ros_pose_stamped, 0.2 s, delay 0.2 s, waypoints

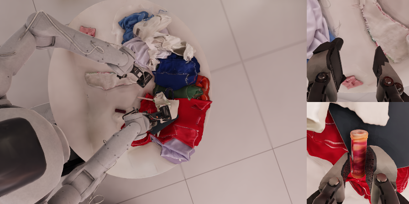R 440 -29 90, 29 4 -96, -8 -99 -6, 19. L 413 218 147, 0 0 -100, -86 -51 0, 35. Camera 440 -58 1575, 3 7 -100, 93 -36 0
right_pose: {position: {x: 0.4400, y: -0.0292, z: 0.0903}, orientation: {x: -0.988, y: 0.044, z: -0.145, w: 0.026}}
right_gripper: {position: 0.0194}
left_pose: {position: {x: 0.4126, y: 0.2184, z: 0.1467}, orientation: {x: 0.869, y: -0.495, z: -0.001, w: 0.001}}
left_gripper: {position: 0.0351}

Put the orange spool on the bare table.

right_pose: {position: {x: 0.4412, y: -0.0318, z: 0.0903}, orientation: {x: -0.988, y: 0.042, z: -0.149, w: 0.023}}
right_gripper: {position: 0.0000}
left_pose: {position: {x: 0.4133, y: 0.2178, z: 0.1457}, orientation: {x: 0.870, y: -0.493, z: 0.003, w: 0.001}}
left_gripper: {position: 0.0350}
